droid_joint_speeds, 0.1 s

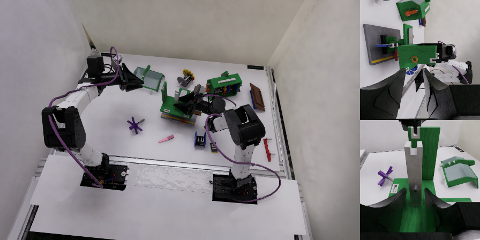R joints 23 113 43 86 -54 14, 338 -1 162, 19 97 16, 98 -19 -1, 34. L joints 4 91 64 -8 61 -44, 378 177 228, 47 -83 -28, -8 -36 93, 33. Camera -161 -50 922, 47 3 -88, 10 -99 2

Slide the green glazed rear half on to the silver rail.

[-0.17, -0.24, -0.33, -0.08, 0.01, 0.02, 0.62, 0.00, 0.00, 0.00, 0.00, 0.00, 0.00, 0.61]
